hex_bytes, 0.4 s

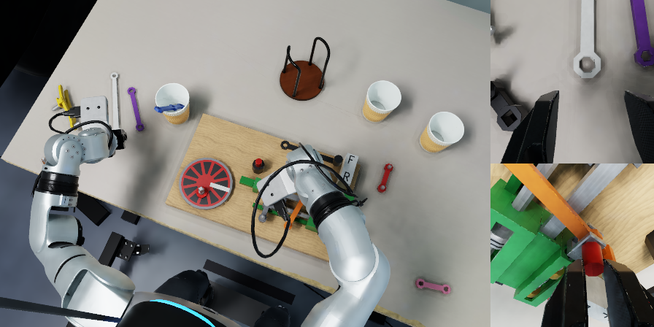R 127 858 254, 19 98 8, -36 -1 93, 12. L -283 893 371, -7 87 49, 99 0 13, 43. Camera 944, 0 94 33, 100 0 0

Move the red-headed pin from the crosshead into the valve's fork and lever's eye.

8058067FA7F57E57FFACE80980887B7F87FF7FF8CA
